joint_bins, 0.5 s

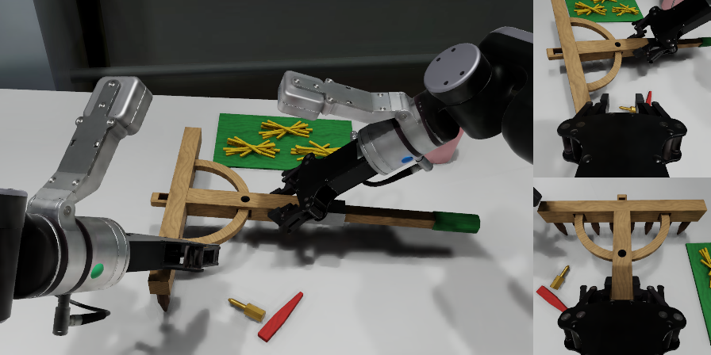R joints 68 20 -79 -46 35 10 58, 552 -21 67, 6 70 -71, 100 -9 -1, 24. L joints -31 49 50 -116 -94 39 37, 447 75 114, 55 -48 -68, -39 -87 29, 31. Camera 89 35 577, 71 -6 -71, -3 -100 5

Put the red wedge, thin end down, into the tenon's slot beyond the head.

128 128 128 128 128 128 128 0 104 95 163 140 140 176 156 117
